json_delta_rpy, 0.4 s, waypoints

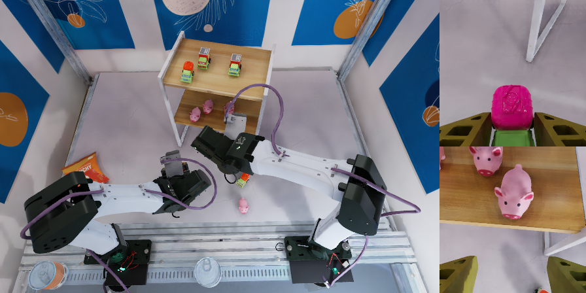R 292 -53 194, 75 -11 -65, -16 -99 -3, 52. L 258 142 76, 83 21 -51, 25 -97 1, 30. Camera -110 -11 850, 50 0 -87, -2 -100 -1

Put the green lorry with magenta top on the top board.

{"right": {"position": {"x": -90.6, "y": -53.0, "z": 4.8}, "rotation": {"roll": 2.2, "pitch": -0.4, "yaw": 5.3}}, "left": {"position": {"x": 21.8, "y": -25.3, "z": 93.8}, "rotation": {"roll": -0.8, "pitch": 3.6, "yaw": -9.2}, "grip": 0.26}}
